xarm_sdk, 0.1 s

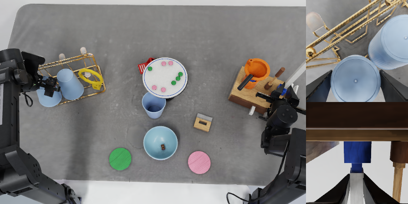R 411 -437 108, 90 -40 -16, 41 91 0, 16. L 392 410 148, 41 0 -91, -24 -96 -11, 60. Camera -2 2 976, 37 3 -93, 2 -100 -2
right.set_servo_cartesian([411.5, -437.4, 108.1, -179.7, 80.8, 156.3])
right.set_gripper_position(146)
left.set_servo_cartesian([391.9, 409.7, 147.7, -173.4, -23.5, -16.8])
left.set_gripper_position(558)

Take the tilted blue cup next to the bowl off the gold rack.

right.set_gripper_position(0)
left.set_servo_cartesian([386.4, 409.2, 178.5, -177.6, -27.7, -15.4])
left.set_gripper_position(173)
